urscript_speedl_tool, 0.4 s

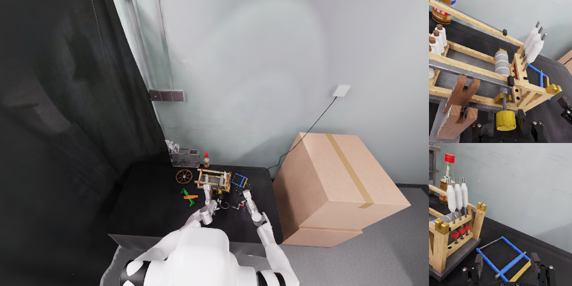R 237 1127 627, -24 11 96, 92 -30 27, 71. L 72 1159 592, 37 43 82, 86 -50 -12, 37. Camera 1213, 2 73 69, 100 -3 0

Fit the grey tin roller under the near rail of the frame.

speedl(in_tool([0.000, 0.000, 0.000, 0.00, 0.00, 0.00]), a=5) # right
rq_move(0) # right
speedl(in_tool([-0.001, 0.000, -0.016, 0.00, 0.01, 0.01]), a=5) # left
rq_move(99) # left
